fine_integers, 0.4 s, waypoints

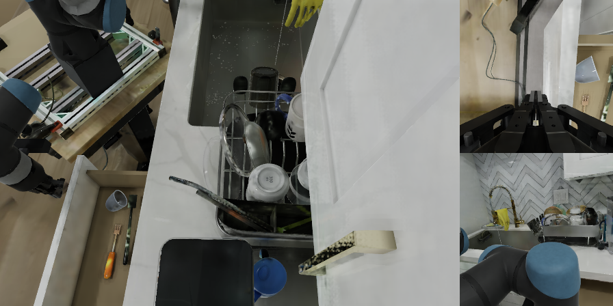R 331 -347 187, 3 3 -100, 77 63 5, 1. Camera 866 -243 951, -30 34 -89, 75 66 -1
33077,-34664,18684,13341,28247,720,122

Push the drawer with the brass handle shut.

38545,-30051,18556,12905,27261,3490,34
